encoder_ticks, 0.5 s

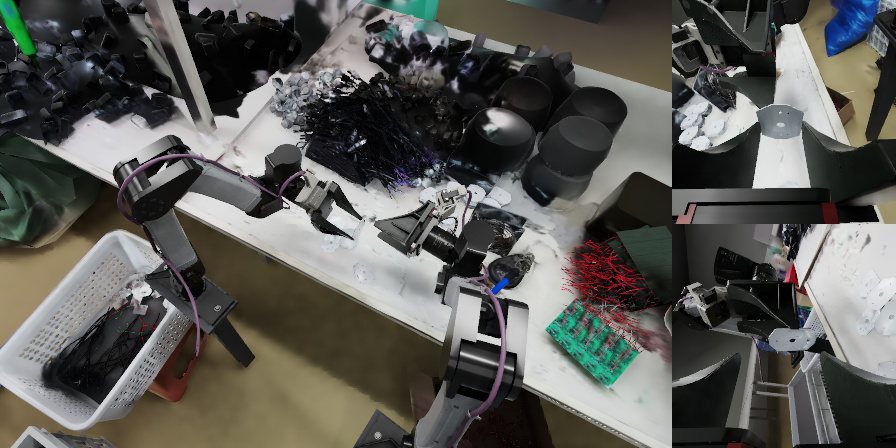R joints 20 112 54 58 -70 72, 318 -13 189, 1 100 0, 32 0 -95, 87. L joints -19 94 36 52 68 24, 295 46 171, 4 -100 -4, -95 -3 -31, 44. Camera -92 -187 908, 43 31 -85, 59 -81 0
2274,3318,2662,2707,1257,2862,87,1829,3113,2460,2637,2823,2317,44

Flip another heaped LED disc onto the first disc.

2288,3345,2636,2745,1267,2900,87,1838,3150,2480,2712,2860,2213,33
